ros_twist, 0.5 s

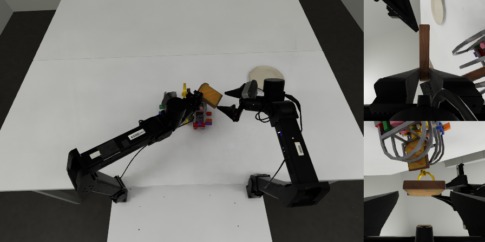R 285 -152 243, 40 85 -35, -86 47 17, 85. L 302 -60 255, 76 -61 -23, 0 36 -93, 16. Camera -170 9 908, 49 0 -87, -3 -100 -2

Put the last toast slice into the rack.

right_twist: {linear: {x: 0.017, y: -0.072, z: -0.047}, angular: {x: -0.15, y: 0.27, z: -0.45}}
right_gripper: {position: 0.086}
left_twist: {linear: {x: -0.024, y: 0.035, z: 0.016}, angular: {x: 0.57, y: -0.33, z: 0.15}}
left_gripper: {position: 0.000}
